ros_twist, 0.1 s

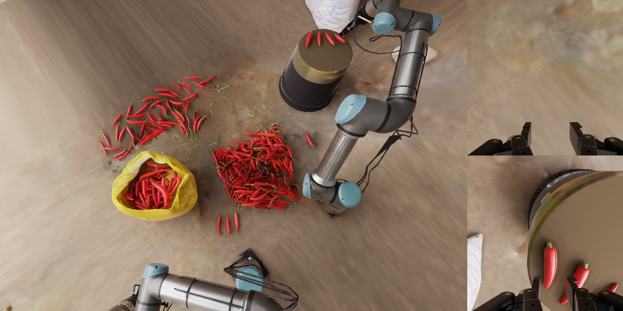R 616 -792 392, 34 2 -94, -8 100 0, 34. L 220 689 217, 0 0 -100, -76 65 0, 49. Camera 200 232 1328, 24 -19 -95, -61 -79 0

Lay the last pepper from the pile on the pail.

right_twist: {linear: {x: -0.001, y: 0.001, z: 0.004}, angular: {x: 0.00, y: 0.00, z: 0.00}}
right_gripper: {position: 0.035}
left_twist: {linear: {x: 0.000, y: 0.000, z: 0.000}, angular: {x: 0.00, y: 0.00, z: 0.00}}
left_gripper: {position: 0.050}
